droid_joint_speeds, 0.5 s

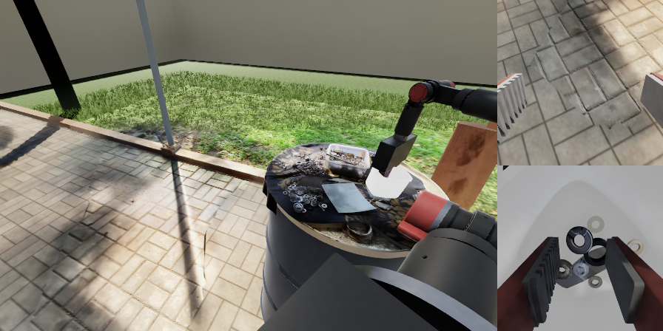R joints 90 25 -101 -71 118 88 -18, 252 -751 38, 0 1 -100, -7 -100 -1, 29. L joints -89 -97 87 -56 36 7 -27, 548 406 -423, 74 3 -67, 1 -100 -3, 70. Torso joints 506. Base. Head -40 33. Camera 91 -31 483, 64 -53 -56, -63 -77 1

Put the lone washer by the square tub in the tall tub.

[-0.11, 0.20, 0.19, 0.15, 0.14, 0.20, -0.03, 1.00, 0.00, 0.00, 0.00, 0.00, 0.00, 0.00, 0.00, 0.00, 0.000, 0.000, 0.000, 0.000, 0.00, 0.00]
